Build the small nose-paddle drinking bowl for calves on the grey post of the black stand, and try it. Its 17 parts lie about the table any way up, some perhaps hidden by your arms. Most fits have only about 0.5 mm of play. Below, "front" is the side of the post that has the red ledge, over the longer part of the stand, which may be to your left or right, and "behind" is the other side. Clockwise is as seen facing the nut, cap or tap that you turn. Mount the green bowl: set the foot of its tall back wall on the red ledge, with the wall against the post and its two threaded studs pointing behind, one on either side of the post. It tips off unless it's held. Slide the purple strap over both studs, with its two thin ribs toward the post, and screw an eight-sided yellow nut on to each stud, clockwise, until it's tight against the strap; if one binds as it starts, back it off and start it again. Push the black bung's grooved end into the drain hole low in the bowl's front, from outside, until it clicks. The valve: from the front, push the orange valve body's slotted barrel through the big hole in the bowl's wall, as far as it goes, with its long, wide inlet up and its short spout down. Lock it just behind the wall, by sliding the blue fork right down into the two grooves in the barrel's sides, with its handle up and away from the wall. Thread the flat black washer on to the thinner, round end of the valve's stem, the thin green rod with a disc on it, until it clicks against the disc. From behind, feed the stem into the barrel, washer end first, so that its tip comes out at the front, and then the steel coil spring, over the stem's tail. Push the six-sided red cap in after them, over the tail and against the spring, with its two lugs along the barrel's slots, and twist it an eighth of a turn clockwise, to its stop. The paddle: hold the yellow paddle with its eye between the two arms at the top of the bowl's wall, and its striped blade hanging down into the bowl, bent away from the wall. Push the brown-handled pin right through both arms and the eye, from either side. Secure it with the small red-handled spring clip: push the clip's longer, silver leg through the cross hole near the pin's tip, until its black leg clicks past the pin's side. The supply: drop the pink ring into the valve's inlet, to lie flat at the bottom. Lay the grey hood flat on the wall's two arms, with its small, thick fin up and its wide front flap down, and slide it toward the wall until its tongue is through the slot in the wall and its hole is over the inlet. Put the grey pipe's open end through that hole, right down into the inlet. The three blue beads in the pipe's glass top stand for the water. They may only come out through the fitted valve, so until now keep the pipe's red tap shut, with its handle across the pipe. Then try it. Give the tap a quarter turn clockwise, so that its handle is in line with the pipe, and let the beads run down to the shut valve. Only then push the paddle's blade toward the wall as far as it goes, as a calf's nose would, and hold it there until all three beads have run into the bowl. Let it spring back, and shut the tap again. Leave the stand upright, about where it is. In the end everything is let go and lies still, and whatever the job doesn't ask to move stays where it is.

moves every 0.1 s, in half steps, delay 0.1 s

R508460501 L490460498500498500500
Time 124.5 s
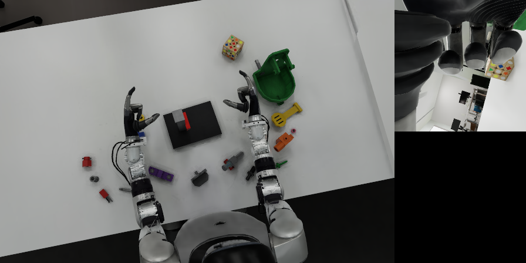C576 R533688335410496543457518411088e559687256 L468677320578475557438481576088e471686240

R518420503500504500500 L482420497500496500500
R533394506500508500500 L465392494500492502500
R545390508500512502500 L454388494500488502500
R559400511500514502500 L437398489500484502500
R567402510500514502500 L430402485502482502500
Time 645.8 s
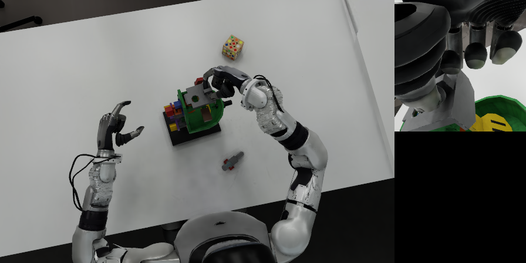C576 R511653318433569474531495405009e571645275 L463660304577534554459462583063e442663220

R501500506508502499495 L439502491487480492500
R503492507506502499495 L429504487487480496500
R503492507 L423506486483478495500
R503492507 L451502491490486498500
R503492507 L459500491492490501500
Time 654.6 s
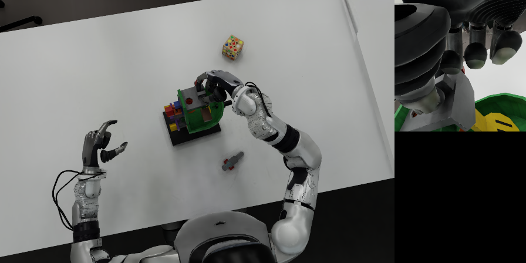C576 R507656318432570480528500404013e569649276 L454670294575539553469451581056e443666213

L568526484527534519500
L568526482527534519495
L568526482527532519500
L570528482527534519494
L570528482527534519500
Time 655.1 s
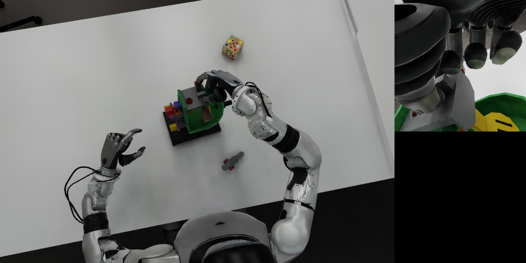C576 R507656318432570480528500404013e569649276 L468675291580542543497431573046e446673218

L570528482525534519495
L571528480525534519500
L571526480525534521495
L570526482527534519500
L568524482527534519494
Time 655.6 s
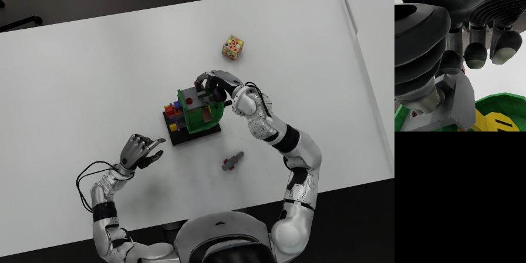C576 R507656318432570480528500404013e569649276 L482681287582547532524420555037e450677225

L568526482527534519500
L568524482527534519500
L570524482527534519500
L573522481527536519500
L573524479527536519500
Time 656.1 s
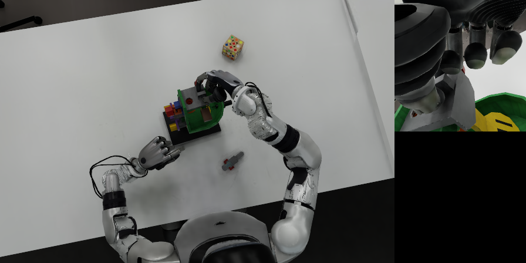C576 R507656318432570480528500404013e569649276 L495687284580554524547417530032e454679232

L575522479527536519500
L575524479527536519500
L575522479529536519500
L575522479529536519500
L571520478527534517500
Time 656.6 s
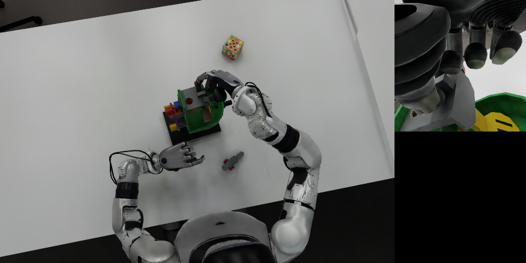C576 R507656318432570480528500404013e569649276 L508692280576563516564423500032e458680238

L562516481522530514500
L552512483518526511500
L537506486511518504500
L535502488509516504500e501486518
L535500488510516502500e501484518
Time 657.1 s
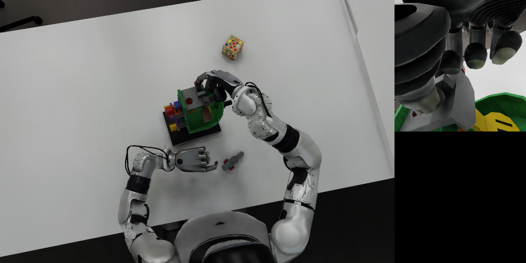C576 R507656318432570480528500404013e569649276 L517697278570570513571432480032e461679242

L535498486510516502500
L533502486506514499500
L531498487508514499500
L530498489508514501500
L528500489508514503500e505486519
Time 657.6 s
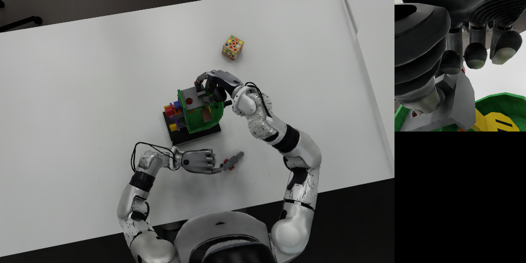C576 R507656318432570480528500404013e569649276 L521698276569571513571436471032e462677245

L526498490506512501500e501484516
L520496491502508498500
L516496493499504496500
L511494494
L511492494
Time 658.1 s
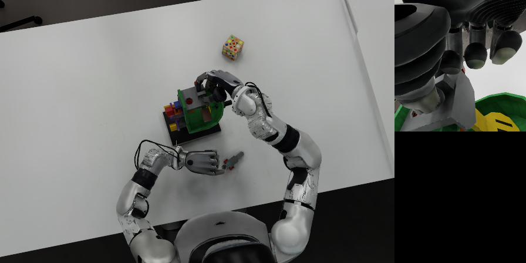C576 R507656318432570480528500404013e569649276 L523699276567573512572439467032e462676247

L511492494
L509492496
L507494497
L505496497
hold
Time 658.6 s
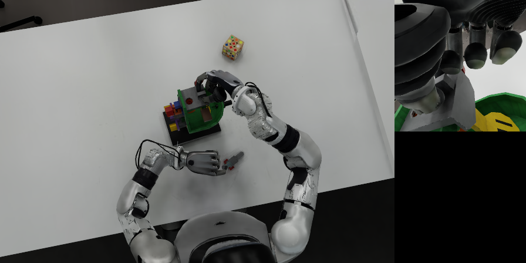C576 R507656318432570480528500404013e569649276 L524698275569572511571438466032e462676247

hold
hold
hold
L506510501
L512518500
L514524501
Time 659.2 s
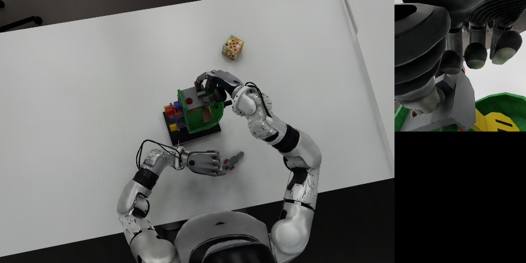C576 R507656318432570480528500404013e569649276 L525698275569571511570437465032e463676247

L514524502
L512526500
L512526500e508496510
L512526500e506494509
L514522499
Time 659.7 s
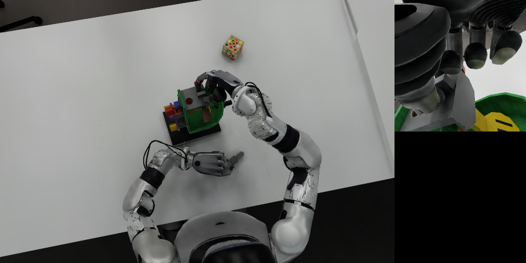C576 R507656318432570480528500404013e569649276 L529703275569572511570438465032e466677248

L508516499498500500492
L502508500500500500492
L498504500
hold
hold
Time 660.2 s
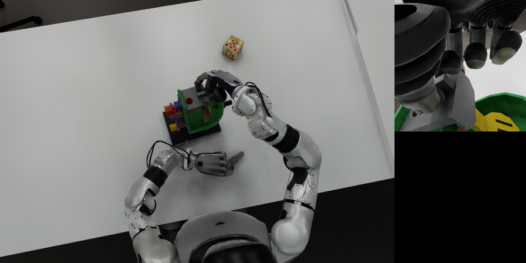C576 R507656318432570480528500404013e569649276 L531705275569571511570437465024e467677249

L498504500
L498504500500500502493
L498504500500500502493
hold
hold
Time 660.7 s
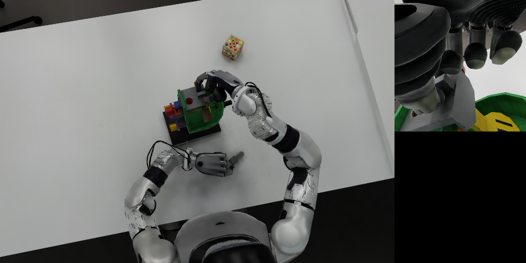C576 R507656318432570480528500404013e569649276 L531705275569572511570438465017e467677249

hold
hold
L500500500500500500485
L500500500500500500485
L500500500500500500489
L500500500500500500489
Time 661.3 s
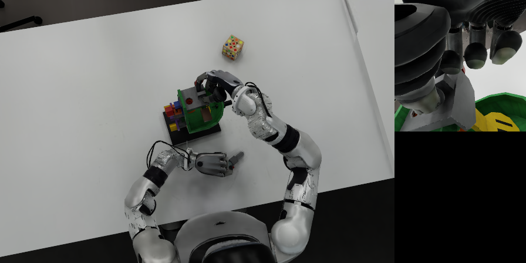C576 R507656318432570480528500404013e569649276 L531705275569572511570438465014e467677249

L500500500500500500489
L500484500
L500468500
L500440500
L504416501
L506432501501502494490
L508460499501502494490
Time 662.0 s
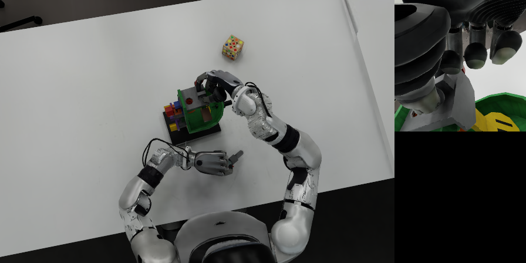C576 R507656318432570480528500404013e569649276 L530698275567574511572440466014e464674249

L506482501
L504486503
L504486503
L504486503
L504488503
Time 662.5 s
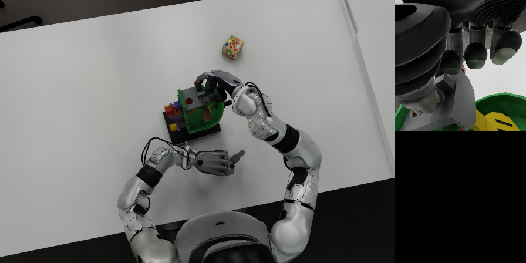C576 R507656318432570480528500404013e569649276 L530695275567573511572439466014e463674250

L502492500
L502496500
hold
hold
hold
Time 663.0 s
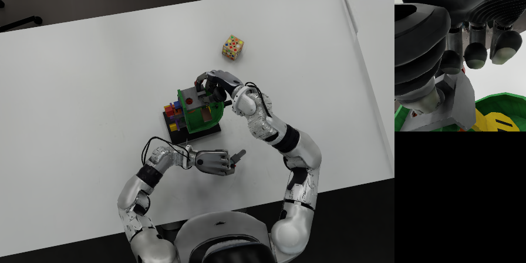C576 R507656318432570480528500404013e569649276 L530694275568572511571438465014e462674249

R502492500 L477496482502488502490
R504482501 L454494461503476507490
R506478503 L450488452503474509490
R509470508 L454476453505472507490
R510460510506502501500 L449470458504468509490
R509460508506502501500 L459476468503474507490
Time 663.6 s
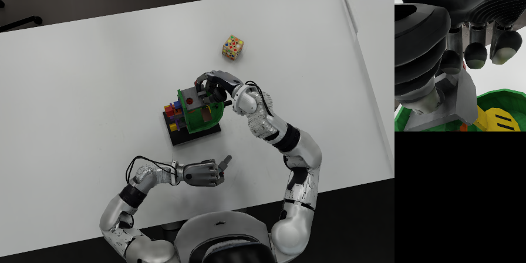C576 R507655317433570476530496405013e569648276 L520693268560577524580444479014e452673235

R513462508506500513500 L461468479503472505490
R517464507504498523500 L450466485501464506490
R522462504501494537500 L439458489496458509490
R524462502502494543500 L445446500497458508490
R524464500502492547500 L449438513495456505490
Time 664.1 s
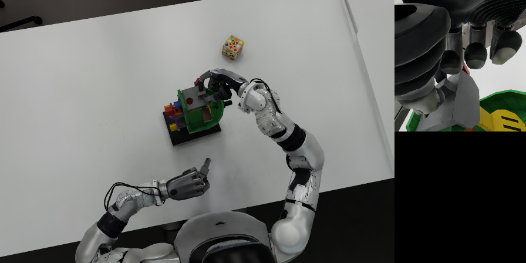C576 R509653316426560471534497406014e571650275 L508686264546581538587450501014e443665219

R524464500501490549500 L451438522491454503490
R520464502504494533500 L470458519494470501490
R520464504505496531500 L473458526492472501490
R518466499504494535500 L467454535490468500490
R514472499504494533500 L470462531489470502490
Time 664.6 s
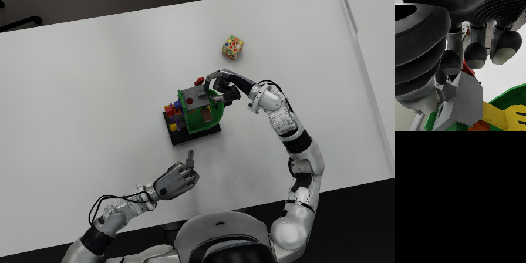C576 R512651315415537464540502408014e575658272 L500674268533583544584453526014e440652213

R516472503504496533500 L473458536488470500490
R516470503504496535500 L472454544484468499490
R518474503502496533500 L472458544484470499490e498492520
R518472503502496533500 L471460550480468496490e499502530
R518474501502496533500 L472460554478468496490
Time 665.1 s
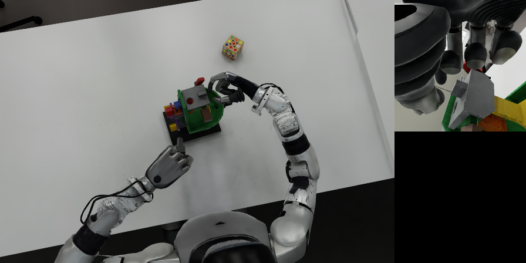C576 R515650314411516457544509411014e575664269 L496662276525586544577455545014e439646217

R518476501500496533500 L472460554476468496490
R518476501500496533500 L474468556473470493490
R518476501500496535500 L475466560471470493490
R518478503500498533500 L474464562473470493490
R520478502502496533500 L476466565469470492490
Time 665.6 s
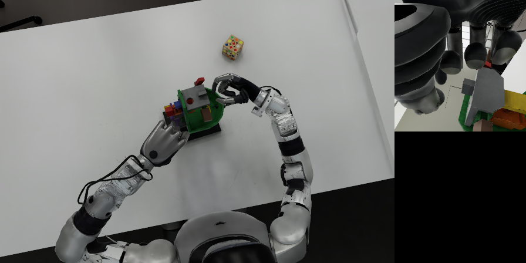C576 R517649313413494452547516413014e572669268 L495650288522590537566459563014e441646230

R520478502502496535500 L478464567467470490490
R518480501500496533500 L480466564471474491490
R516480503500500520500 L482466564470474488490
R511482504502504511500 L486462567466476486490
R507486505503504505500 L488468557472480489490
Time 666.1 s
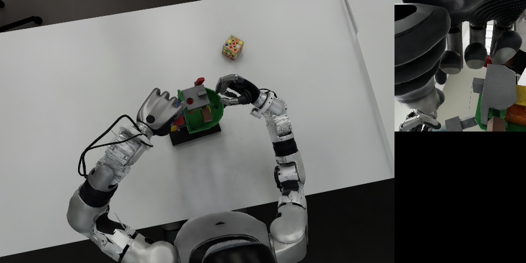C576 R519647313418476448547523415014e569673267 L495639300525595521553469578014e448642245

R505486505504504503500 L490474555468482486490
R503486505504504503500 L497474552464486485490
R504484503506504503500 L497478540472490487490
R502486502 L494486533470492486490
R502490500 L503490527468496484490
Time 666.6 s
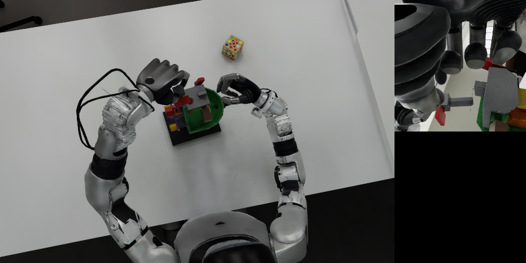C576 R520647313418475449546524414014e570673267 L497631310535594502544482588014e460634256

R502494500 L506490521474496487490
L502500511475498489490
L505506505475502489490
L514504501476506488490
L504502501485502493490
